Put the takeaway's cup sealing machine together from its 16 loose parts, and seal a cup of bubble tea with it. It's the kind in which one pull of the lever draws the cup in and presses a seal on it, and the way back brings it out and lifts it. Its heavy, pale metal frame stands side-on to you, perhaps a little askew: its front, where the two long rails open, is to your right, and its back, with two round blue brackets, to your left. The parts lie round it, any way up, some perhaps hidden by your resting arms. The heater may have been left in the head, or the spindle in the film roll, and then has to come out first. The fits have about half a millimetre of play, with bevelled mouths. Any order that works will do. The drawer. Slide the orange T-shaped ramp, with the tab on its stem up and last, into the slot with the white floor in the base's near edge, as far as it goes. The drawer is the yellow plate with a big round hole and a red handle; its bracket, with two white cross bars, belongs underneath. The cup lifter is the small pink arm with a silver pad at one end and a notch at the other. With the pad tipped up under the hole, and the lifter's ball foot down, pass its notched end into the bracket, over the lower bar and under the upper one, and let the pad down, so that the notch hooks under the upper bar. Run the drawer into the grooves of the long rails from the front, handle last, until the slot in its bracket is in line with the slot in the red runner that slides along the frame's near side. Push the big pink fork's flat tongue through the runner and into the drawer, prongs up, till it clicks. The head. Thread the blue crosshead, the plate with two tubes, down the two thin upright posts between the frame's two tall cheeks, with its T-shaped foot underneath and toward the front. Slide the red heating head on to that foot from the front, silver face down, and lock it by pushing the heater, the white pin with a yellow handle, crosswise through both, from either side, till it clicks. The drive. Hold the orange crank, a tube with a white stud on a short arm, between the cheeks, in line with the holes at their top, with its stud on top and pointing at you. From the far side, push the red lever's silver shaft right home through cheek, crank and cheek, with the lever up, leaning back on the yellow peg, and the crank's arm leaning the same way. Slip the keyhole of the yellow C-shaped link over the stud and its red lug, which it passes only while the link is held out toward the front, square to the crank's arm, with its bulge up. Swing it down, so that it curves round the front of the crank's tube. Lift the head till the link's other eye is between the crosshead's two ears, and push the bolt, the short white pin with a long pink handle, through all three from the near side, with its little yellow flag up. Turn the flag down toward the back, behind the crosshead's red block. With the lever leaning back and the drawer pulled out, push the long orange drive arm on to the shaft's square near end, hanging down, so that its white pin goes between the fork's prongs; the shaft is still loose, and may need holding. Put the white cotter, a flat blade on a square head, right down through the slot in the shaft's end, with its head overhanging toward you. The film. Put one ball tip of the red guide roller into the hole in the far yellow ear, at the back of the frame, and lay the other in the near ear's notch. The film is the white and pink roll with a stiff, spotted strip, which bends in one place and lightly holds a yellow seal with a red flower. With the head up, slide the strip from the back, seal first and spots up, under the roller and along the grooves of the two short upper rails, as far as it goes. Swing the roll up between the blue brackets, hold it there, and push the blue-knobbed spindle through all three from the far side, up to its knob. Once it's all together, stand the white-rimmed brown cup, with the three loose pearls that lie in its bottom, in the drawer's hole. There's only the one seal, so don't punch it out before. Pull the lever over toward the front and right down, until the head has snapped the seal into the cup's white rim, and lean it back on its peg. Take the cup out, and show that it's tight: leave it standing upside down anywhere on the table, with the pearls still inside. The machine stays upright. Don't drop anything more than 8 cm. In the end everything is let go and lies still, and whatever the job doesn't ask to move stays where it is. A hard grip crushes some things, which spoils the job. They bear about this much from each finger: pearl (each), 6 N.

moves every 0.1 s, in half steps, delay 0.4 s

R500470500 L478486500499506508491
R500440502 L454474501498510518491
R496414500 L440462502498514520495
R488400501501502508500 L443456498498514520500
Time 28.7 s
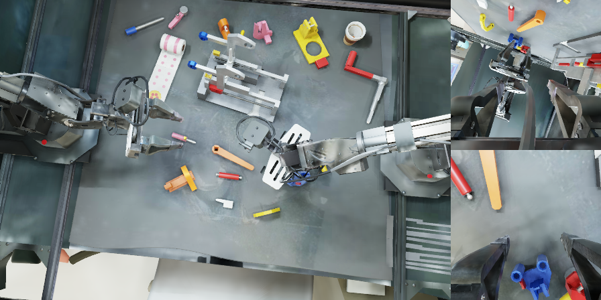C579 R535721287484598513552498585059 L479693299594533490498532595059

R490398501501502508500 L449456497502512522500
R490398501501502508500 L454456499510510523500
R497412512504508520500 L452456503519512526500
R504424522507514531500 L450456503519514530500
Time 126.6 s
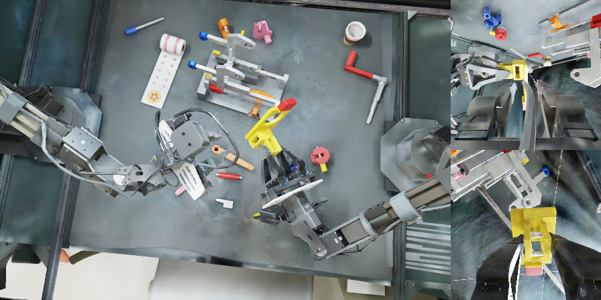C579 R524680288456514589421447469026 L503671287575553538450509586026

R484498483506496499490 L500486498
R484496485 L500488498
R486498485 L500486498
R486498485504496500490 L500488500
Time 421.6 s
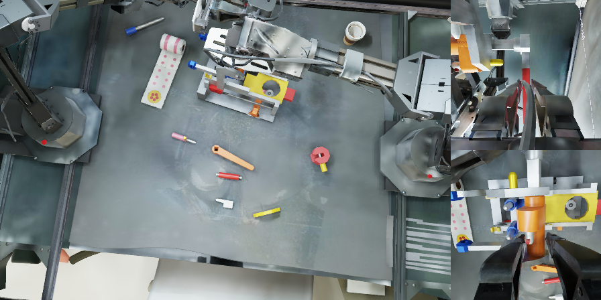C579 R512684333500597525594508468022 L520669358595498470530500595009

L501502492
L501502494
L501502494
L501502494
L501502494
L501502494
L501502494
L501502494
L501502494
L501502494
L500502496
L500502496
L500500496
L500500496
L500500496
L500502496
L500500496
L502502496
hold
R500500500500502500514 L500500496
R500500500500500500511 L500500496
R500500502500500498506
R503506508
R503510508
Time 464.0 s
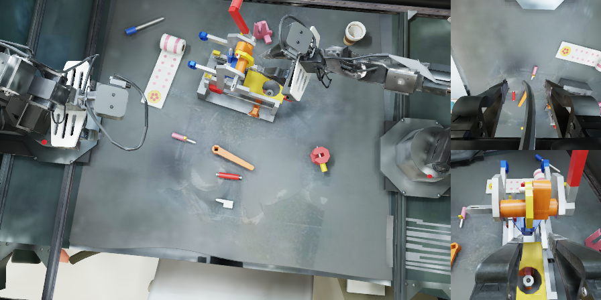C579 R524685336421555528532497595027 L442670298521598497509501600048

R503504492
R499510494
R497510494
R495508492
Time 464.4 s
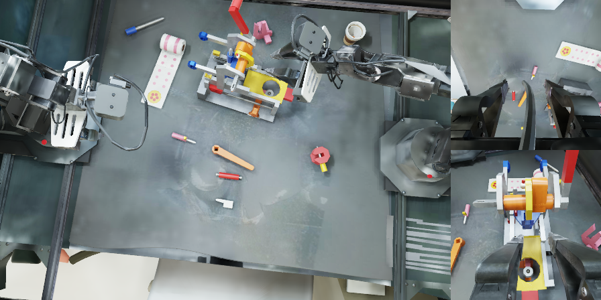C579 R529682334421555528532496595027 L442670298521598497509501600048

R495508492
R495508492
R495508492
R495508492
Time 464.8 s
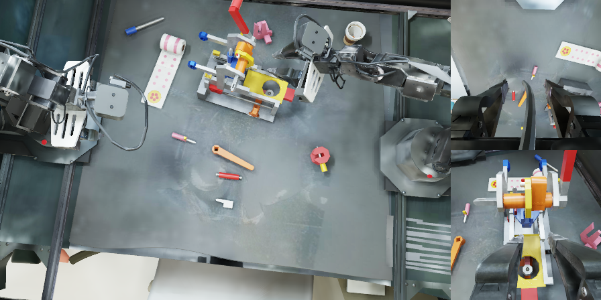C579 R529682334421555528532496595027 L442670298521598497509501600048

R495508492
R495508492
R495508490
R495508492
R495508492
R495508492
R495508490
R495508492
R495508492
R495508492
R495508492
R495510492
R495508492
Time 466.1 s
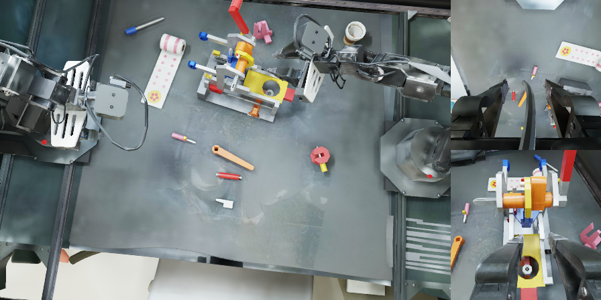C579 R529682334421555529532496595027 L442670298521598497509501600048

R495508492
R495508492
R495510492
R510506479493496489522 L518524502503506506482
R524504463490492477522 L536548502503510510482
R528498461493490475512 L541556504503510512490
R534488454498490476500 L541560504503508512500
R540484442496490478500 L541562504503508510500
R548482435496488478500 L545566504501508510500
R529486453497492486500 L530544503501504506500
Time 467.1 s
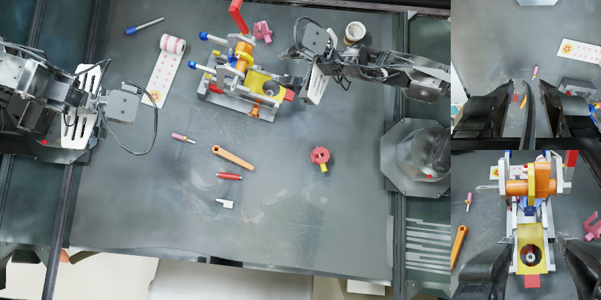C579 R534683331427564524530498595049 L447675298518598497514501599031

R529490453497492486500 L528546503501502506500
R539490446494492484500 L534554503501504506500
R548488435494492482500 L543562504501506508500
R531494453497494488500 L529544505501504506500
